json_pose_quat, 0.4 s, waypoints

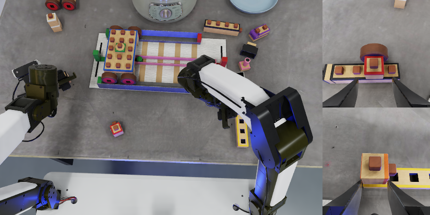R 280 -243 60, -1 -68 -73, -100 0 2, 31. L 338 331 93, 63 35 -69, 49 -87 1, 40. Camera -2 -28 795, 35 2 -94, 3 -100 -1
{"right": {"position": [0.280, -0.243, 0.060], "rotation": [0.265, 0.661, -0.654, 0.256], "gripper": 0.031}, "left": {"position": [0.338, 0.331, 0.093], "rotation": [0.094, -0.889, -0.234, -0.381], "gripper": 0.040}}

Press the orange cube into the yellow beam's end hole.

{"right": {"position": [0.281, -0.242, 0.059], "rotation": [0.262, 0.660, -0.656, 0.257], "gripper": 0.000}, "left": {"position": [0.335, 0.332, 0.090], "rotation": [0.101, -0.892, -0.234, -0.373]}}
